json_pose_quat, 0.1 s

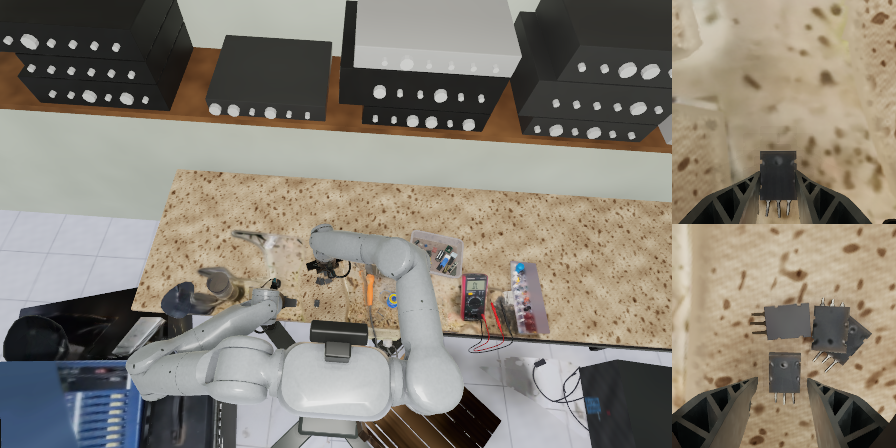R 413 52 26, 0 0 -100, -37 93 1, 28. L 283 208 31, 35 -1 -94, -2 -100 0, 18. Camera -89 15 1324, 48 1 -88, 6 -100 2
{"right": {"position": [0.413, 0.052, 0.026], "rotation": [0.000, 0.189, -0.982, -0.003], "gripper": 0.028}, "left": {"position": [0.283, 0.208, 0.031], "rotation": [0.003, 0.984, -0.009, 0.179], "gripper": 0.018}}

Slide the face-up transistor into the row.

{"right": {"position": [0.412, 0.053, 0.014], "rotation": [0.000, 0.191, -0.982, -0.003]}, "left": {"position": [0.283, 0.209, 0.016], "rotation": [0.001, 0.985, -0.005, 0.175], "gripper": 0.014}}
